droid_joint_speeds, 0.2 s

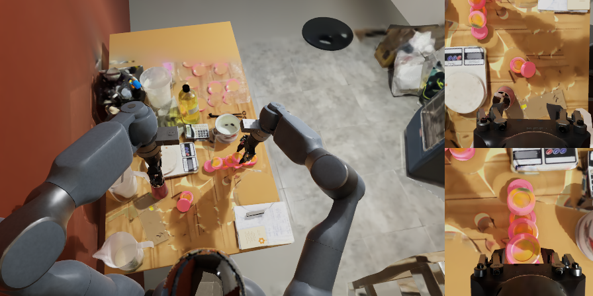R joints 47 73 -104 57 62 -4 -63, 596 -62 58, -8 35 -94, 98 20 -1, 55. L joints 70 75 -43 -103 -83 27 67, 390 199 284, 0 0 -100, -98 -21 0, 67. Camera 16 -27 1146, 49 3 -87, 7 -100 1

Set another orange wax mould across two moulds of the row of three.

[0.00, 0.00, 0.00, -0.01, 0.00, 0.00, 0.00, 0.60, -0.01, 0.03, 0.02, 0.00, -0.01, -0.02, 0.00, 0.34]
